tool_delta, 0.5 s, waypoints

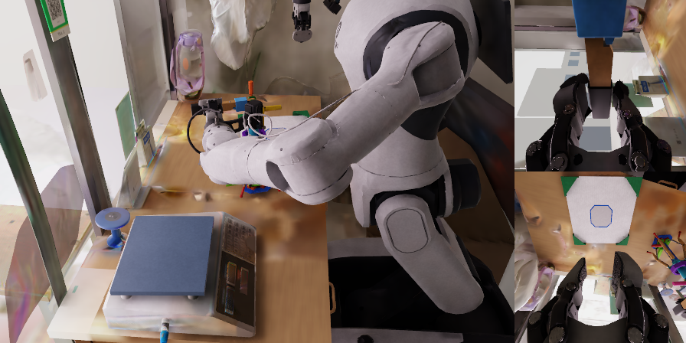R 140 468 1400, 3 100 0, 14 0 -99, 34. L -123 538 1048, -20 1 98, 3 100 0, 30. Camera 825, 0 58 82, 100 0 0

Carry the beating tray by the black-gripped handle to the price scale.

R500500500500500500499 L518479514501500500483
